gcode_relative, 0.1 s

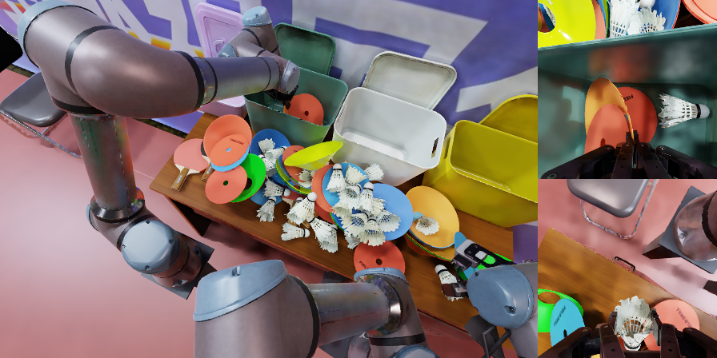R 221 -392 155, 5 3 -100, -48 88 0, 46. L 629 215 124, 3 -37 -93, 0 93 -37, 2. Camera -13 8 804, 43 18 -88, 41 -91 1

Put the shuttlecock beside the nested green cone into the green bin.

T1 G91 G1 X0.2 Y0.1 Z-0.6 A0.0 B0.0 C0.0 S5.5
T2 G91 G1 X0.0 Y0.0 Z0.0 A0.0 B0.0 C0.0 S0.0
